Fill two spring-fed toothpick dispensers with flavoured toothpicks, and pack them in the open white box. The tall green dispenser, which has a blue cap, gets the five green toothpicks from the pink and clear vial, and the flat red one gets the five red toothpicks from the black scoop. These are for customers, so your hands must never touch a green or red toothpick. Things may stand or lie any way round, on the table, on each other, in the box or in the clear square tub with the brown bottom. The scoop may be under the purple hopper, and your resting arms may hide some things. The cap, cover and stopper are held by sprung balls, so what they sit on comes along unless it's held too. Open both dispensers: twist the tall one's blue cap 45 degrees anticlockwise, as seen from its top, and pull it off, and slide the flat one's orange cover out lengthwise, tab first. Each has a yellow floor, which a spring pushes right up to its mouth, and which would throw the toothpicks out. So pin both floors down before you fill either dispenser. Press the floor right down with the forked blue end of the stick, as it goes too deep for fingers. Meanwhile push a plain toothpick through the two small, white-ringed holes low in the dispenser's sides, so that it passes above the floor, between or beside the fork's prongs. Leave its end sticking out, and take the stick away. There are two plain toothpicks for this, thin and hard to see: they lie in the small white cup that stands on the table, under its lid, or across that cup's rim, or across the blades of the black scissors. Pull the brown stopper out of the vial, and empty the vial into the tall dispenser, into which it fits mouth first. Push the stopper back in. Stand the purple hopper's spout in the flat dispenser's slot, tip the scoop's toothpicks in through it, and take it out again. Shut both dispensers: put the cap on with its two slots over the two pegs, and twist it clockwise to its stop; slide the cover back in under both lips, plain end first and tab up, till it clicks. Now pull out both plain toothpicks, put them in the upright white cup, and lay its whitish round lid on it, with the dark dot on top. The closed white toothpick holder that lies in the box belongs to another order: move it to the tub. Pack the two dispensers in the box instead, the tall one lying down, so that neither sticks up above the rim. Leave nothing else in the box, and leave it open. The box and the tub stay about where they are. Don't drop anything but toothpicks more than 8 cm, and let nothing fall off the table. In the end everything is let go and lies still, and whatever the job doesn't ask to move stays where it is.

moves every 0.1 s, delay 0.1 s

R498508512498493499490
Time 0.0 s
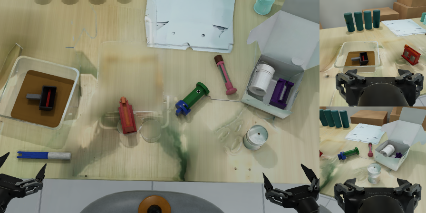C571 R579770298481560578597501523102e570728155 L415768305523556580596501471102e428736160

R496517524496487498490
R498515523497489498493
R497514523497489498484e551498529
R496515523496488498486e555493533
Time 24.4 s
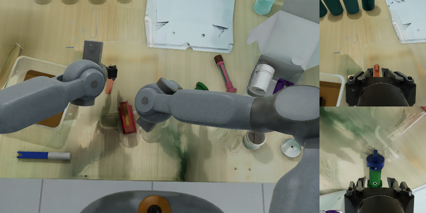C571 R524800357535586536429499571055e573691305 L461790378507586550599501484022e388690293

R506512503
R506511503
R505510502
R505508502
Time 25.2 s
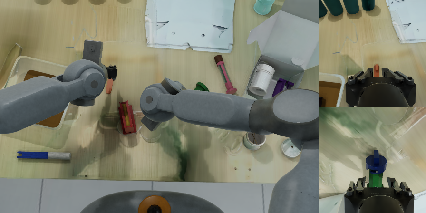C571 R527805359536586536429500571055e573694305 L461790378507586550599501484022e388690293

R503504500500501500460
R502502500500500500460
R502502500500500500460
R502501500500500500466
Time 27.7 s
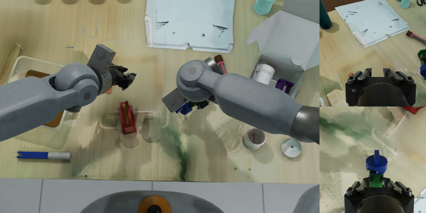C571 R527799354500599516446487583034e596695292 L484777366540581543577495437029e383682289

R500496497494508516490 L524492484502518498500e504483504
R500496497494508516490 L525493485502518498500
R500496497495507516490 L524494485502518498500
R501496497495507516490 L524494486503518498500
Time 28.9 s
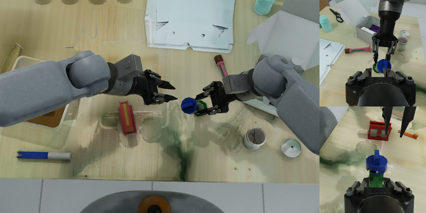C571 R526796347436577500485488598034e613708271 L516771347570572506509499400029e394676299

R502499497495506512490 L518511490502513498500
R501498497496504510490 L513512491501511499500
R500498499498502505490 L507508495500506500500
R500497499497504508490 L502504500e501508501
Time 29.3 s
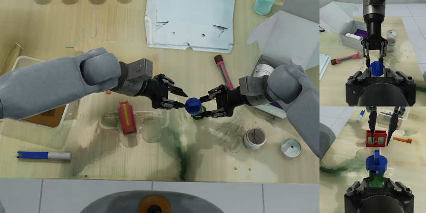C571 R527796345429570500491492599034e614712267 L521774344571571498497500400029e399678302

R498495497495506514490e500515488 L499502501e497507499
R502501495494507516490e499519486
R501503495494508516490
R500506497496504509490
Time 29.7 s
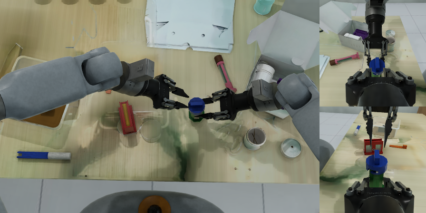C571 R526796344415552503502499600034e613716264 L521774344571571498497500400029e399679302

R499507498498501503490
R497503502
R497502502
R497503501
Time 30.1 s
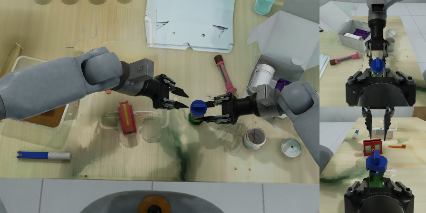C571 R527798343414551503503500600034e612719263 L520774344571571498497500400029e399679302

R497503501
R498503501
R498501501
R498500500
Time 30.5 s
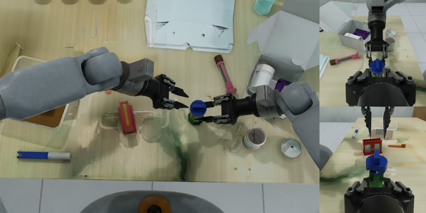C571 R526799344414551503503500600034e612720264 L520774344571571498497500400029e399679302

R498500500
R498500500
R498500500
R498500500
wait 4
L507507499
L513512499501499499500
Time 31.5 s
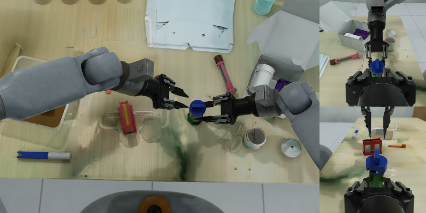C571 R526799344414551503503500600034e611720264 L522776344571571499498501400030e400681302

L516513497
L512509498
L510506500
L509506500
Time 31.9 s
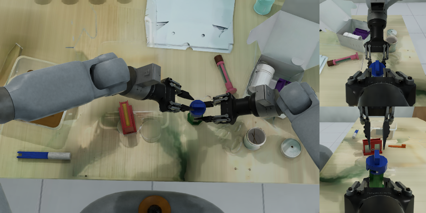C571 R526799344414551503503500600034e611720264 L525779344571570499498501400030e403683304

L508505499
L507504499
L506503500
L506504500e502508501
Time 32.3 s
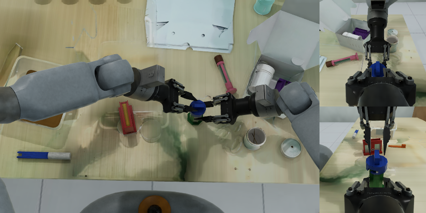C571 R526799344414551503503500600034e611720264 L528781344571570499498501400030e405685305

L506504499e502508501
L506503499
L504501499500500499471
L502500500500500499471
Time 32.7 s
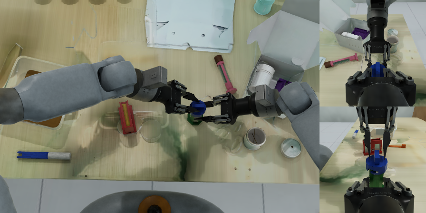C571 R526799344414551503503500600034e611720264 L529782344572570499498501400015e405687305

L501500500500500500481
L500500501500500500492
L500500501500500500492
L500500501500500500492
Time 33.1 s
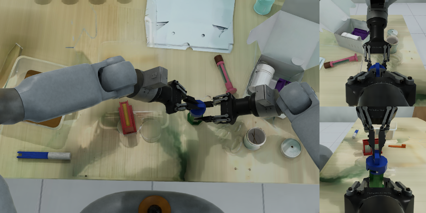C571 R526799344414551503503500600034e611720264 L529782343572570499498501400010e405687305

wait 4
L501500501500492500492
L501500501500484500492
L500500499500481500492
L500500499500480500492
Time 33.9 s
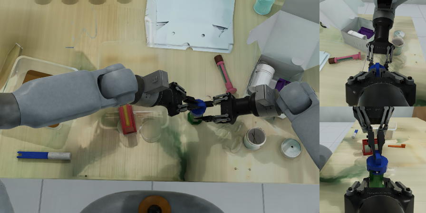C571 R526799344414551503503500600034e611720264 L529782344571570512516500401010e402690303

L500500499500480500491e488522490
L500500499500481499491e491524491
L500499499500481499491
L500500499500481500491
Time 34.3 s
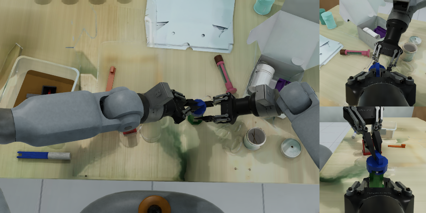C571 R526799344414551503503500600034e611720264 L529782345563570533547500412010e400698300

L500500498500481500491
L500499499500481500491
L500496499500484500491
L501492499500487499491
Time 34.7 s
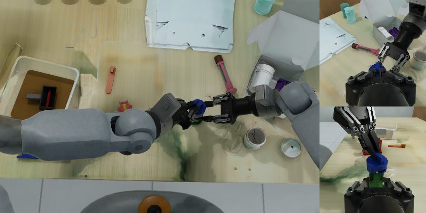C571 R526799344414551502503500600034e611720264 L529782344553570548567500426010e402703300

L501478500500493499491
L502467500
R501500502 L502473502
R501500502 L502489500
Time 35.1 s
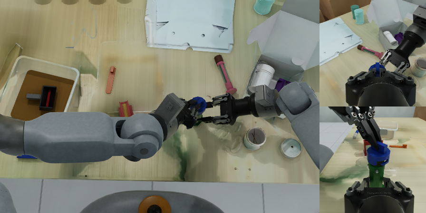C571 R526799343414551502502500600034e611720264 L529774345551570550570500429010e402704300

R501500502 L500499498
R501500502
R501500502
R501500502
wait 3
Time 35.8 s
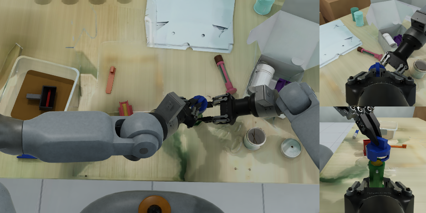C571 R526799343414551502503500600034e611720264 L529774344551570550570500429010e400702299

hold
R501500501500500501514 L489501490500505500491
R501500501500500501514 L478502480500511500491
R500500499500500500513 L471505477500512501491
R507492498500500501505 L475512477500511501491
R517486498 L478519478500510501491
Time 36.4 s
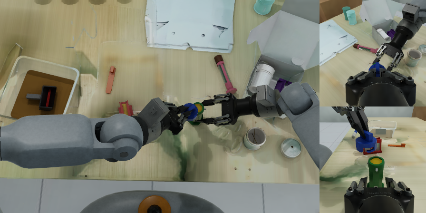C571 R529799343414550503504501600047e613719263 L519776336559570541556500417010e389699292

R524484500 L477524478499510501491
R515487501 L484517485499506501491
R512482502 L484520487500506501491
R511476500 L485523483500508500491
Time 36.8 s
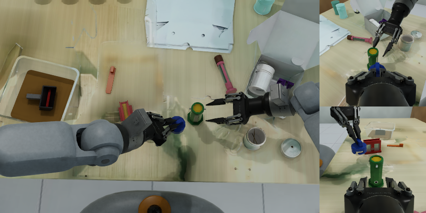C571 R536794343414550503504501600047e616716261 L513783329563570534546501411010e382697287

R513470502 L477531481499508501491
R508478502 L484521488499506500491
R505489499504494497494 L487525491499504500491
R503496495506490494494 L490531492500504500491
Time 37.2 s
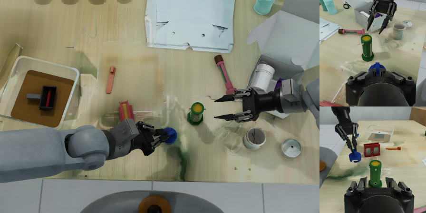C571 R541788342415552502501499600046e618713260 L508790325566569529539501408010e380698284

R502495497507490495495 L488535489499504501491
R504496496508488494500 L492529494e501515495
R507498494509486492500 L497525498e503517497
R506496495510485492493 L500515499499500500519
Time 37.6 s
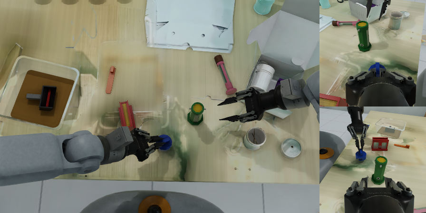C571 R544789340422562493482488598040e618710262 L504803322566571526536500407011e379701282

R506496494510485492493 L501506499500500500519
R506497495509487493494 L490492497500500501517
R505497495507489494500 L479483492500501502505
R504497495506489494500 L472477491500501503500
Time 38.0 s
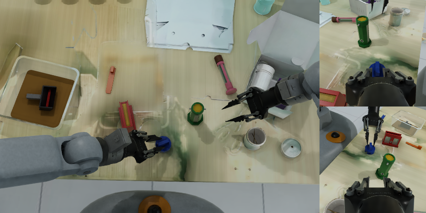C571 R548789338431571488464480591034e618707263 L498799321564572526536501407028e377699280

R501496497504493497500 L484485493
R501496497505493497493 L481494495499503506500
R505499495507490495493 L471500494498506511500
R503497496506490495495e502488504 L469499499499505511500e491488490
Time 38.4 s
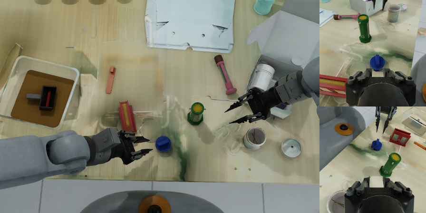C571 R550789336437576487453476585028e619705263 L488797319557579521531503405028e372693275

R503497496506490494500e502487504 L469499498498505511507e492489491
R506498495507488493500 L467499497498505512507
R504497496507489495500 L470498500499504510505
R504497496507490495493 L470499497498505510500
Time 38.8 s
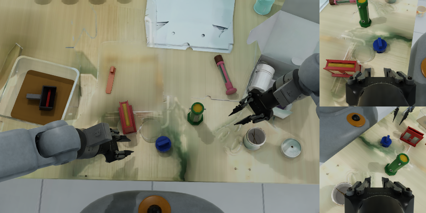C571 R553790335446583486440474576026e620702263 L476797317546588515524504403034e369688272

R505498495507489494493 L465500497498505513500
R503497495506490495495 L469499499499504511500
R502497495506490495500 L470500497498505511509e502479505
R505498495507488494500 L465501496498506513509e504476507
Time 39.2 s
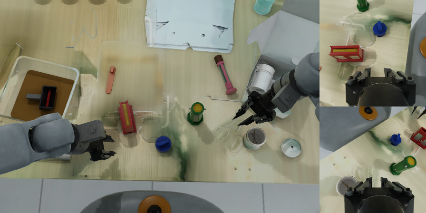C571 R557790333456589487428474564021e621700262 L462797316531595510516505401038e369682272

R503498495506489495500 L468500499499505512506
R503498495506490494494 L468500498498504511500
R505498495507489493494e504489497 L465501497498505513500
R502497495507490495495e504489497 L469501499498505511500e513468515
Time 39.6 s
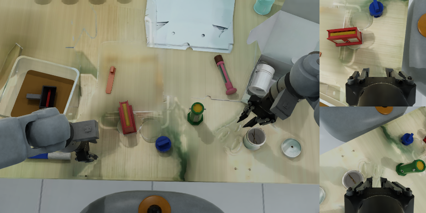C571 R559791332466593490418475551016e622698261 L450797315516599506509504400042e372672275

R504498495506489495500 L467500498498505512500
R505499494507488494500 L462500498498505513500
R503498495506490495500 L467500498498505512500
R502497494505490495494 L467501499498505512500e521471515
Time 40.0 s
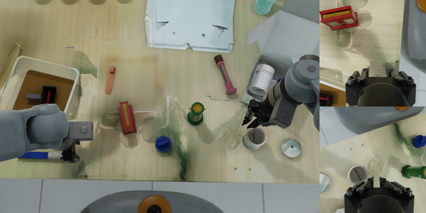C571 R562791330474596493411478539015e624696259 L438797314502600503502503400042e377663280

R503498495506490495494 L468500498498505512500e522473515
R502498495505491496500 L470500498499504510500
R501499495503494497500 L478500498499503507500
R503500495506491495500 L488501498499501504500e516484509
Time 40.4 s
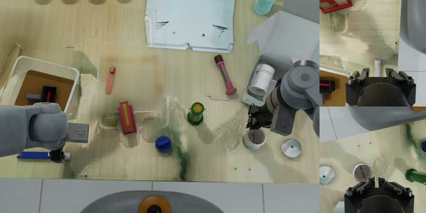C571 R564791329481598498406482528009e625695256 L428797313489599501496500400042e383655284

R506500493508487492500 L496500500e519483511
R505499490508486492500e505491491 L496500502
R503499492507487494500e505490492 L497500501
R504499493505490495500 Le516487508
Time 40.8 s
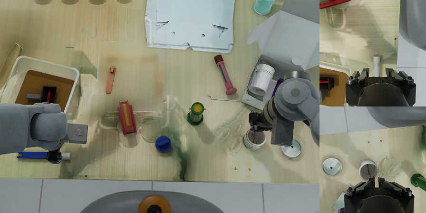C571 R568791328491599507401491510009e627694253 L427797313487599501496500400042e388650287

R500499495503494497500 Le521483510
R499499496503495497500 L496500501
R501500496503493496500 L497501500
R502500494503493496500e503491496 Le518488507
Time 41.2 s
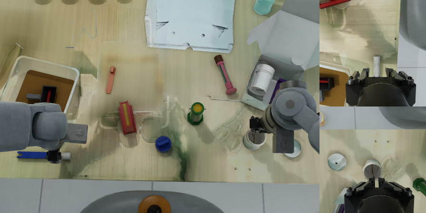C571 R570791327497599512400497500009e628691251 L427797313488599500497500400042e394645289

R502500494504493496500e503490495 Le524485509
R502499497503495497500 L496499501
R499499497501497499500 L497500500
R498498499 Le507496503
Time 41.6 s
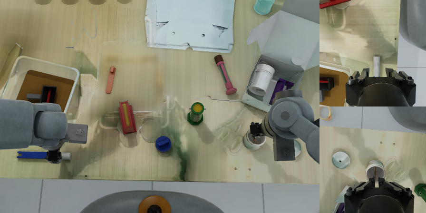C571 R571791325499599515400500495009e628690250 L427797313487599501497500400042e398643291

R498498499 Le507496503
R498498499
R498499499
R498499500
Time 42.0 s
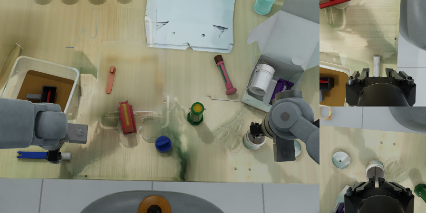C571 R571791326499599516400500494009e628690250 L427797314487599501496500400042e400643293

R499499500
R499499500
R499499500
R499499500
R499499500
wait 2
R499509501 L499510500
R500517502501499500500 L498518501
R501521500 L498520499e515510514
R502517499 L500514500e519503513
R501513500 L497511500
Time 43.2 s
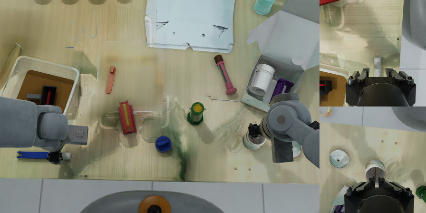C571 R571797326499599516400500493009e628691251 L427803314487599501496501400042e402646295

R501511500e498495507 L497511499
R501510500e498493508 L498510499
R502507502 L499508498e514501507
R502506503 L499506499e517499508
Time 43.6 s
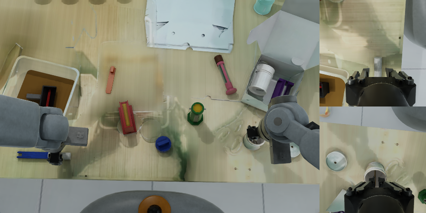C571 R571801327499599516400500493009e627691253 L426807314488599501496500400042e406647298

R501506502 L497506499
R501507501 L497507499
R500507500e498494507 L499506498
R500505499500500500490e499493506 L500504499500500500460e507501503
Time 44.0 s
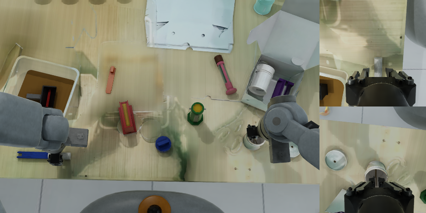C571 R571803327499599516400500493009e627690254 L425809314487599501496500400042e409648300

R502501501500500500490 L500502499500500500460e507499503
R501499502 L499501499500500500470
L499500499500499500482
L499500499500500500481
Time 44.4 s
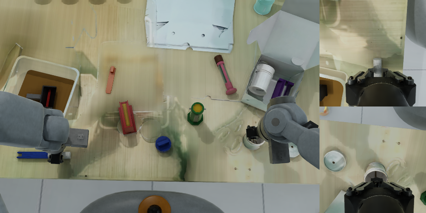C571 R571803327499599516400500493001e626689255 L426809314487599501497501400020e411648300

L499500499499500500481
hold
hold
hold
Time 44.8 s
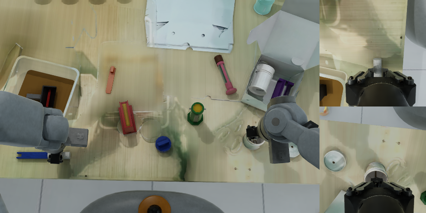C571 R571803327499599516400500493001e627689255 L425809314487599500497500400020e410647300

hold
R501477501 L507479501500500497490
R500454501 L513457503500500494490
R497443508501502501499 L528451510501500488490
